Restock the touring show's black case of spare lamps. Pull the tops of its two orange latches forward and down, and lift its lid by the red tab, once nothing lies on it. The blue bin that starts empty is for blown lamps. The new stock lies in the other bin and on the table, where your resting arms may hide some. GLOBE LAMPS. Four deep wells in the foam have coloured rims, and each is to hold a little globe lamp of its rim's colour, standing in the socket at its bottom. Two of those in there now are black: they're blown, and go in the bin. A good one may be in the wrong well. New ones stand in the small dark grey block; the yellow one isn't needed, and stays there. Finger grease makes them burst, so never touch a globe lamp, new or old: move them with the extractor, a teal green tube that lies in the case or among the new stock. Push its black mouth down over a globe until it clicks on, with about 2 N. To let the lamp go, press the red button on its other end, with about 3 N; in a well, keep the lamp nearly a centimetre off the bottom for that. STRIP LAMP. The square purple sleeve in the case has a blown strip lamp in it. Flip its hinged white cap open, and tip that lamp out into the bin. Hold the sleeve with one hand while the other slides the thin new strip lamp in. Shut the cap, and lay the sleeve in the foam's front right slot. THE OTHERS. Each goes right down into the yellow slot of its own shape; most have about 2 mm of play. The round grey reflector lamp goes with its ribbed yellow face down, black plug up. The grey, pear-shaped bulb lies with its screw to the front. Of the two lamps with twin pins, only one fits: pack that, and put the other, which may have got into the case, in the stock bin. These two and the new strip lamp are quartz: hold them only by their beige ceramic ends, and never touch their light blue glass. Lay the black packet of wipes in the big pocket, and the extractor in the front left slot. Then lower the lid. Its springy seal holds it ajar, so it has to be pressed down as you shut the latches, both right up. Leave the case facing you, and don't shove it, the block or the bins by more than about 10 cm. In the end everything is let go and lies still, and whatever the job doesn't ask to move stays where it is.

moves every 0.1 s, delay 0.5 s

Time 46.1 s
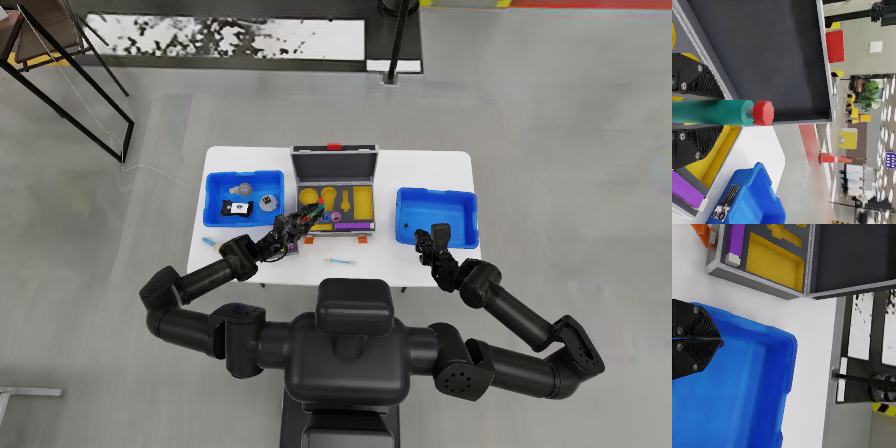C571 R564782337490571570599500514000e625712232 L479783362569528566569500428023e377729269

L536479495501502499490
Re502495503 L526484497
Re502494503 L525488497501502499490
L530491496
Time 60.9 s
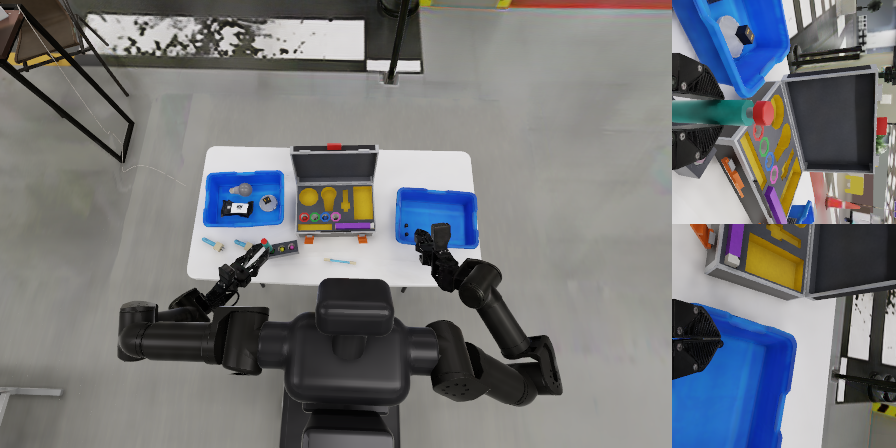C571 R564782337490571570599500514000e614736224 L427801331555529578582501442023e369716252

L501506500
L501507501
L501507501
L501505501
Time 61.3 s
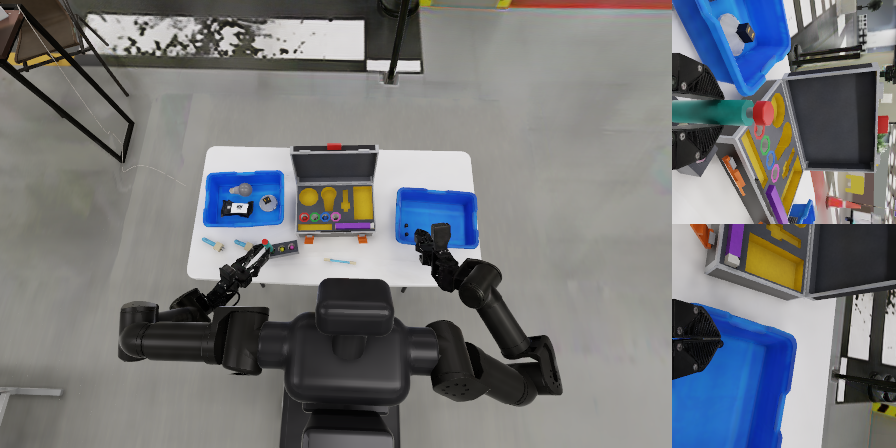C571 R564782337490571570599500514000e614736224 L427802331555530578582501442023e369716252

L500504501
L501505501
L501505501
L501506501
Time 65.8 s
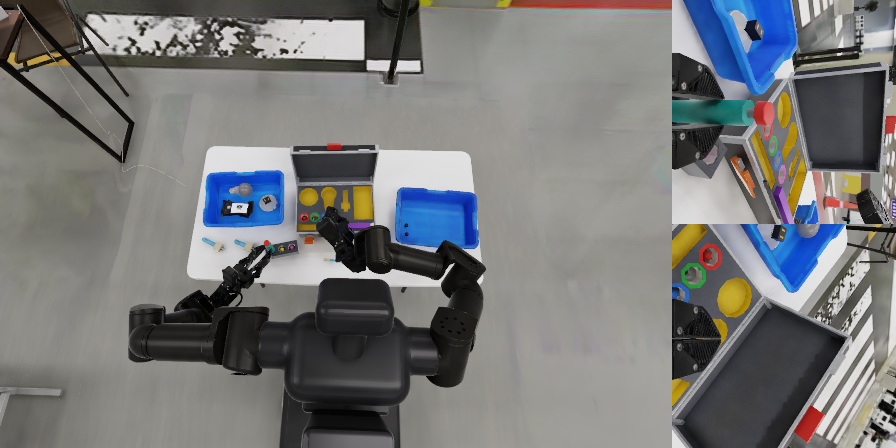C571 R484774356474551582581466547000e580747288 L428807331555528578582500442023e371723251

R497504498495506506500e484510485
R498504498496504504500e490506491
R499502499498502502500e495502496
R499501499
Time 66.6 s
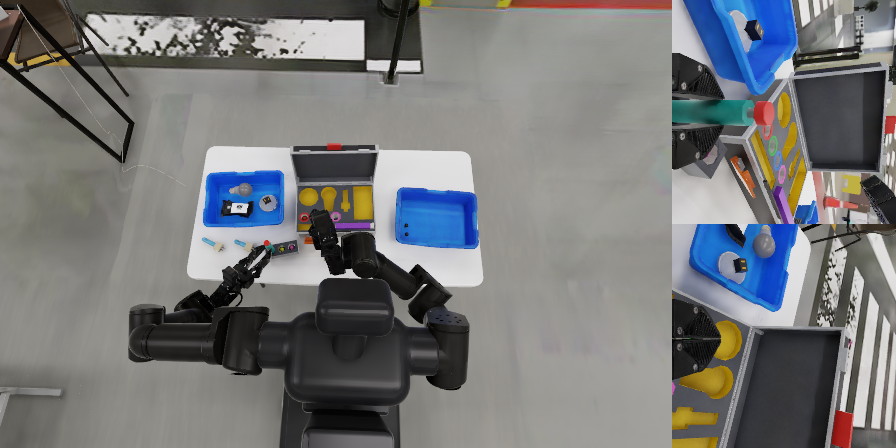C571 R473773353475557578595499531000e561763274 L428807331555528578582500442023e371723251

hold
L500492501
L500484502
L499474503
Re505496507 L500469503
Re507495508 L509468508
L517468513501502499490
L519468516502502498490
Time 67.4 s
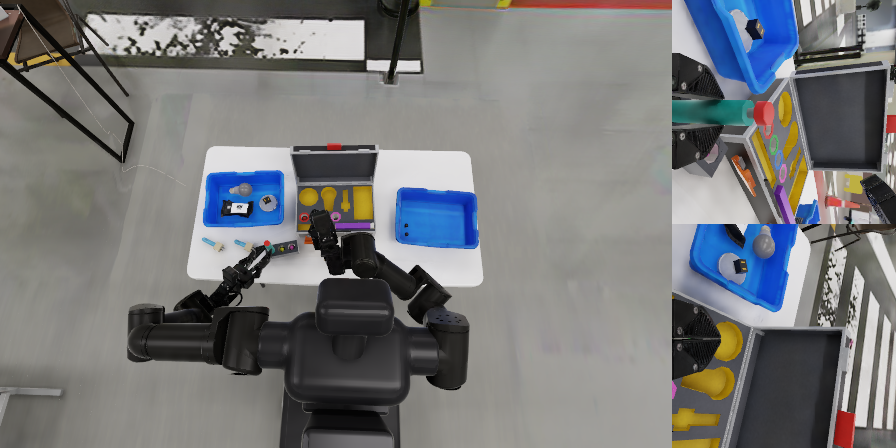C571 R473773353475557578595500531000e561763274 L428806331555529578581500442023e370721251

L521474521502502499490
L527479523501503499490
Re506495508 L529478525502503499490
Re507495508 L529482525502503499490
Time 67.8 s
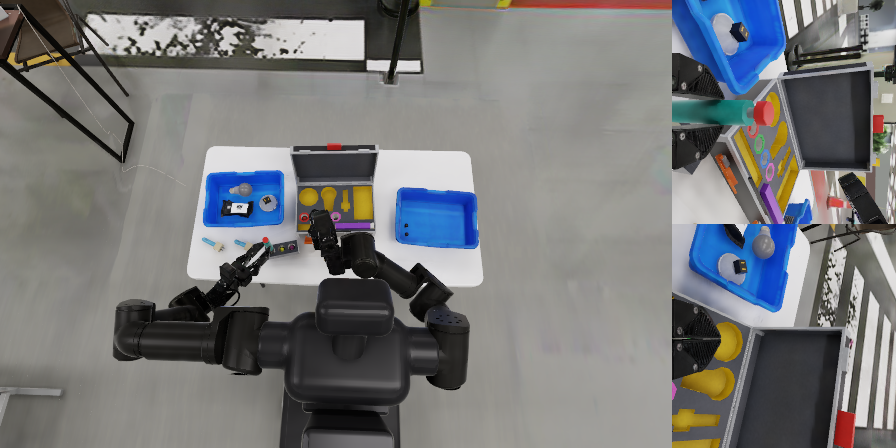C571 R473773353475557578595500531000e562763275 L429797332555530578581500442023e368712253

L531485526502503498490
L531486525502503498490
L530487526502504498490
L531490526502504498490
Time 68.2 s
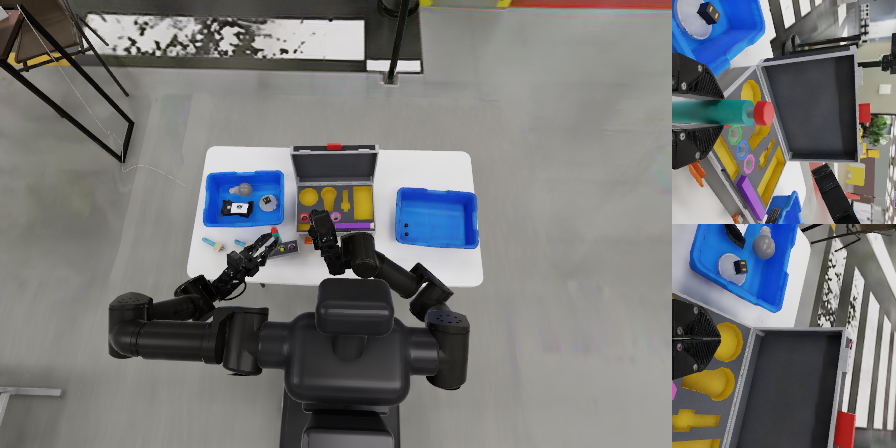C571 R473773352475557578595500531000e562762275 L438790339558530575579500439023e367709255

L529490527503503499490
Re505495507 L529494526502503499490
Re505495507 L529496526502503499490
L528498525502503499490e515531508
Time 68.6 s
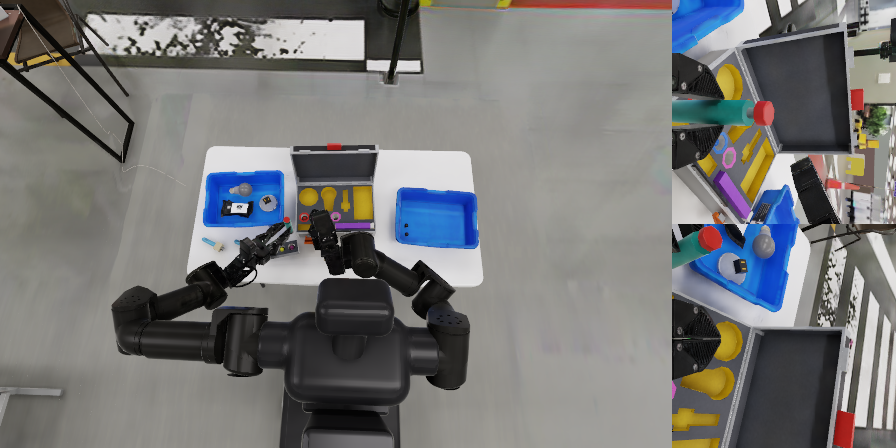C571 R473773353475557578595500531000e563761277 L449788347562530572576499435023e369713257

R497501508 L520507520502502499490e516531505
R494502514 L511515514
R494501516 L506520508
R495500513 L506515506
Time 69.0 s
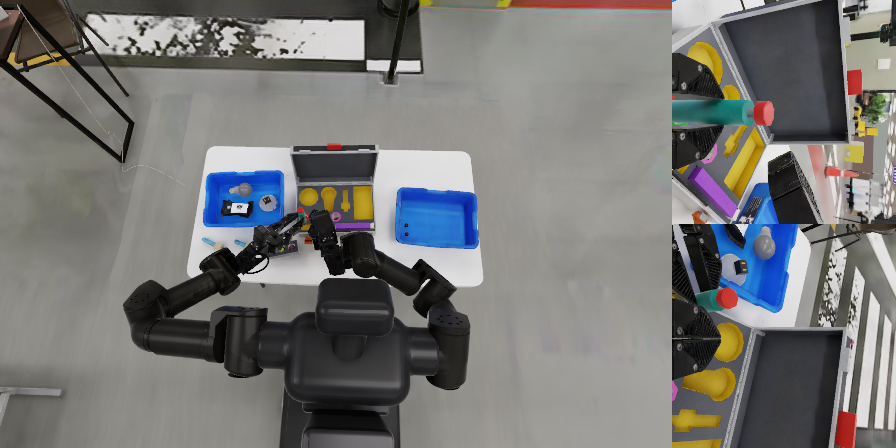C571 R473773353475557578595500531000e564761278 L461788356566530569573499431023e372723260

R498499508e503492512 L504505505
R497500509e504491513 L501498504
R498503510 L500496503
R498504509 L500496502
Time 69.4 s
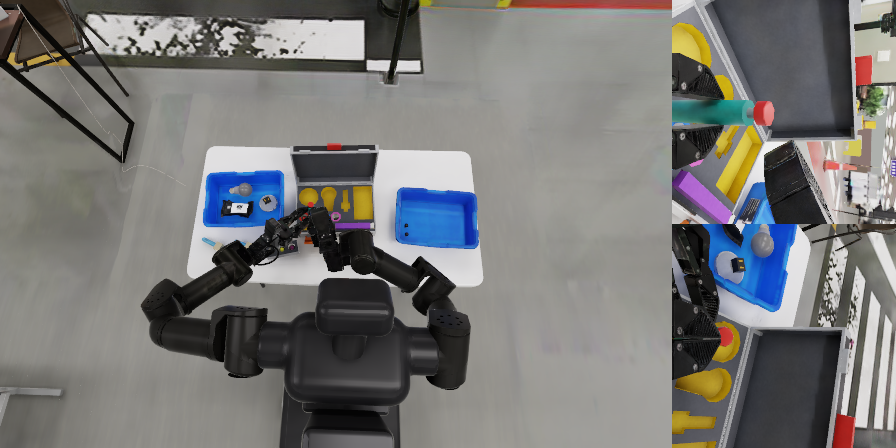C571 R471774356475557578595500531000e563759280 L469794362568529568571499430023e378734262

R497502507 L501496502
R496501507 L501496502
R496501507e502492511 L501496502
R497501507e503491512 L500497501
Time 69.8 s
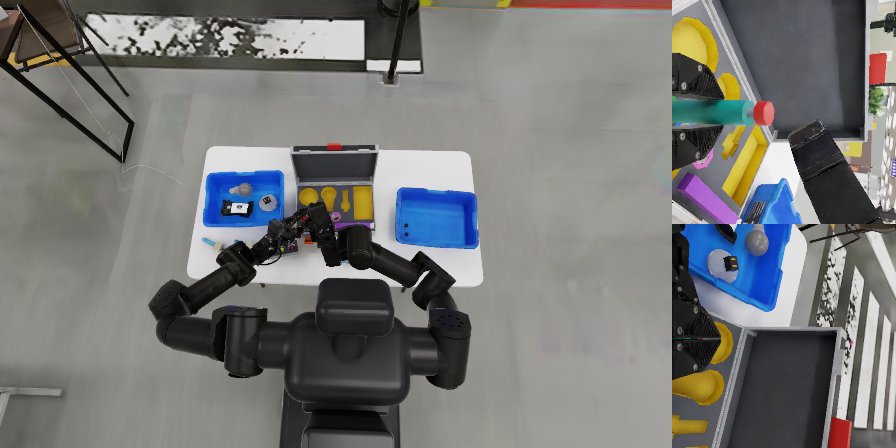C571 R470775360475557578595500531000e563757283 L470797363567529568571499430023e380737263

R499501506 L500498501
R500501503
hold
hold
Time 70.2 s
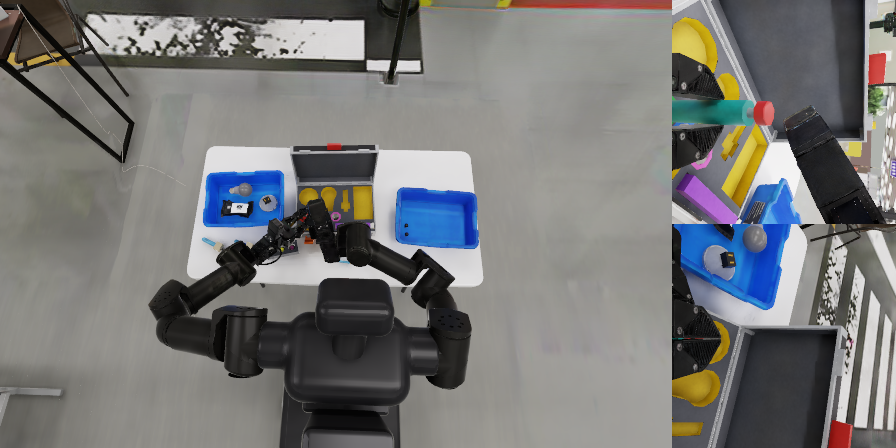C571 R469776363475557578595500531000e562756285 L470797364567528568571499430023e380737263

hold
hold
hold
hold
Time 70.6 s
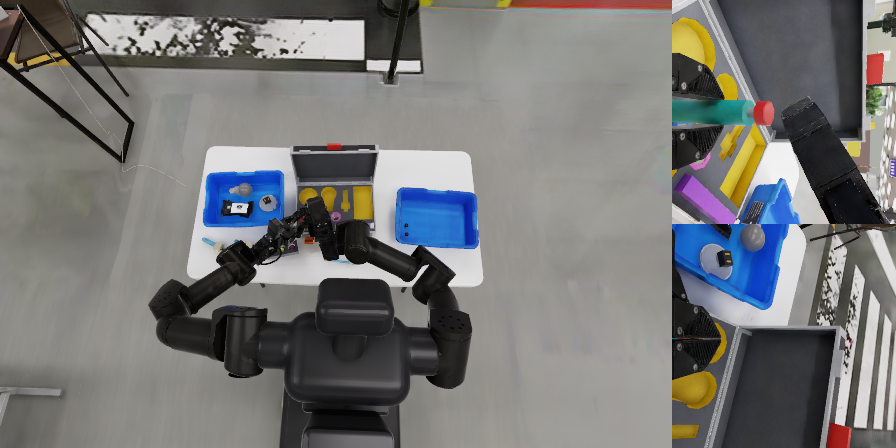C571 R469776364475557578595500531000e563755287 L470797364568528568571500430023e380737263

hold
R502502500 L500500499
R504504499499500500500 L500500498
R502505499 L500503498
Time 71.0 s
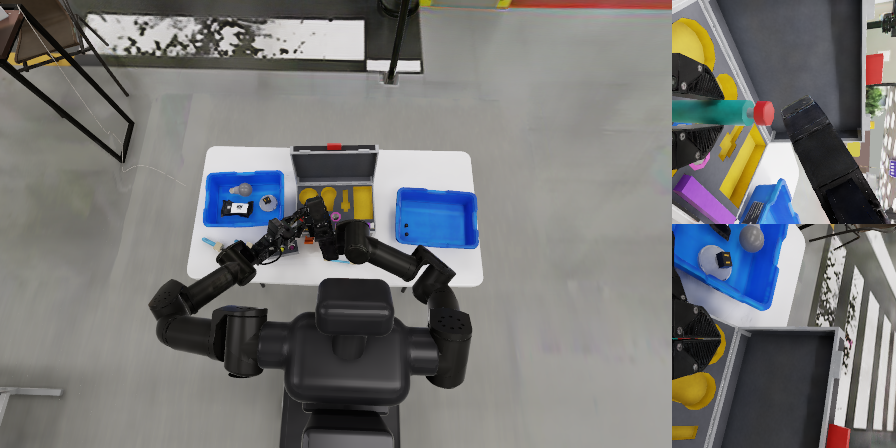C571 R468776364475557578595500531000e563754287 L470796364568528568571500430023e380737263

R500505499 L499506499
R500506499e505497503 L499509499
R500509499e505496503 L500510498
R500505500 L501508497
L500505498
L500503498
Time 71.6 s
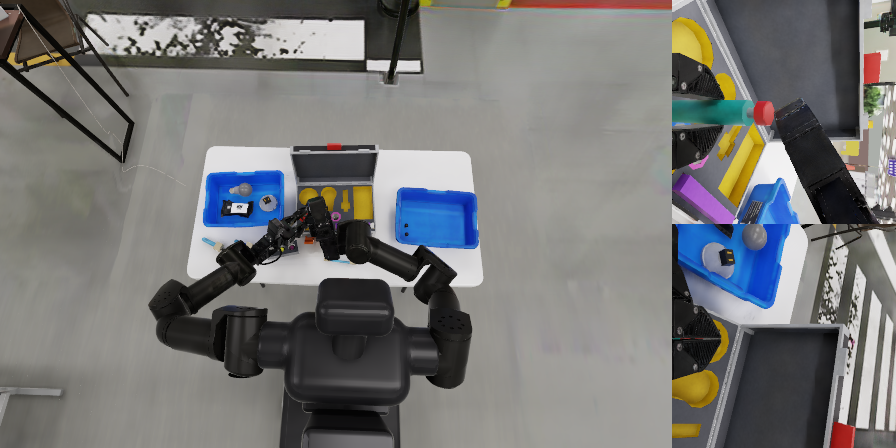C571 R469777364475558578595500531000e564754287 L470796364568527568571500430023e380738263

L500503498
L500503498
L500503498
L500502499
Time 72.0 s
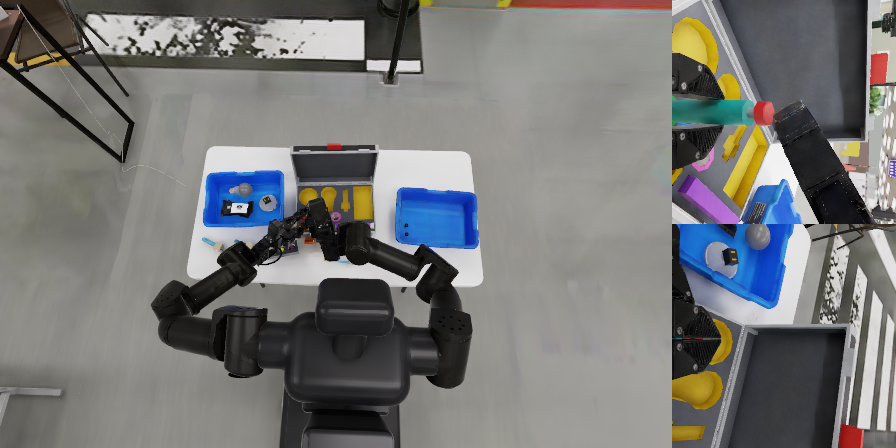C571 R469780364475558577595500531000e565754288 L470798364568528568571500430023e381739263

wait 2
R500504501
R500508502 L500500501
R501509501
R501509499 L501500501
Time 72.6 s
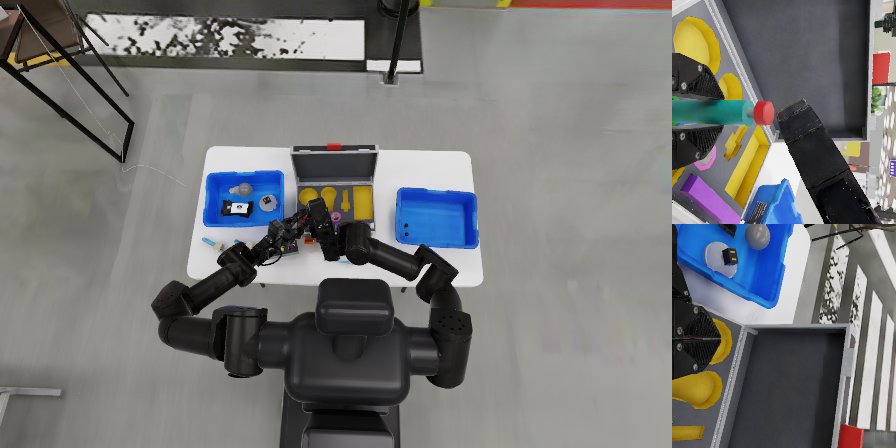C571 R469780364475558577595500531000e565754288 L470799363568528568571500430023e381739263

R501509499
R501509499e504497503 L500500502
R501509499e504496504 L500499502
R501509499 L501498502
R501510499 L501498502
